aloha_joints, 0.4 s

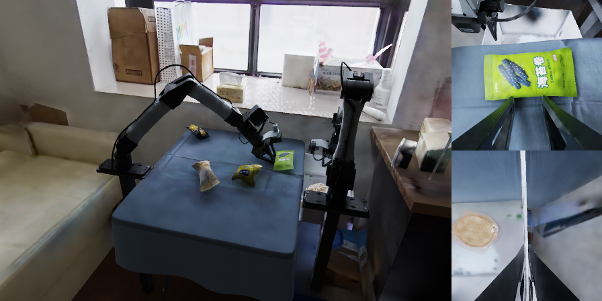R joints -4 116 59 -27 -15 -94, 346 -377 -54, 11 26 -96, 99 1 12, 5. L joints -64 137 99 -10 15 21, 223 -158 15, 5 -69 -72, -100 -1 -5, 45. Camera -879 -256 671, 84 23 -50, 26 -96 0
[-1.115, 2.392, 1.720, -0.173, 0.264, 0.363, 0.45, -0.064, 2.031, 1.030, -0.469, -0.263, -1.642, 0.05]

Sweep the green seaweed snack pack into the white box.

[-1.182, 2.611, 1.957, -0.025, 0.262, 0.189, 0.46, -0.064, 2.031, 1.030, -0.469, -0.263, -1.642, 0.00]
